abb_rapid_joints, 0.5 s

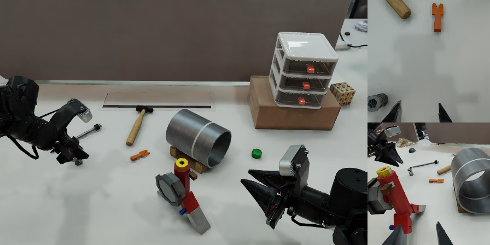R joints 7 96 26 64 -48 1, 355 -134 132, 58 81 -9, 80 -58 -12, 31. L joints 4 115 92 -43 29 45, 471 251 92, 36 -46 -81, -74 -67 5, 33. Camera -43 1 606, 77 0 -63, 0 -100 0
T_ROB_R: MoveAbsJ [6.8,96.2,26.3,64.0,-48.1,1.0], vmax, fine, tool0;
T_ROB_R: g_MoveTo 31.2;
T_ROB_L: MoveAbsJ [4.1,114.7,91.9,-43.0,29.0,45.3], vmax, fine, tool0;
T_ROB_L: g_MoveTo 33.3;

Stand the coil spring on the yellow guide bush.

T_ROB_R: MoveAbsJ [6.2,96.7,26.2,64.7,-49.1,-5.9], vmax, fine, tool0;
T_ROB_R: g_MoveTo 33.0;
T_ROB_L: MoveAbsJ [7.5,119.8,96.5,-42.1,20.4,39.7], vmax, fine, tool0;
T_ROB_L: g_MoveTo 32.3;
